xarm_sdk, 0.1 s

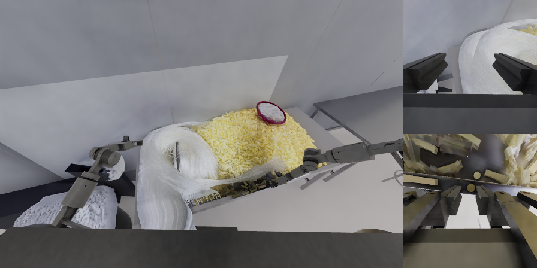R 494 -493 52, 14 7 -99, 40 -91 -1, 25. L 698 467 258, 74 -1 -68, 0 -100 1, 74. Base. Camera 109 3 990, 67 1 -74, 1 -100 0
right.set_servo_cartesian([493.6, -493.0, 51.9, -179.6, -8.8, 23.8])
right.set_gripper_position(284)
left.set_servo_cartesian([697.8, 467.1, 257.6, 179.0, -47.5, 0.9])
left.set_gripper_position(850)
base.move(0.0, 0.0, 0.0)

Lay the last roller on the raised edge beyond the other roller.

right.set_servo_cartesian([498.0, -495.6, 62.0, -179.9, -8.1, 23.4])
right.set_gripper_position(303)
left.set_servo_cartesian([697.7, 467.2, 257.6, 179.0, -47.5, 0.9])
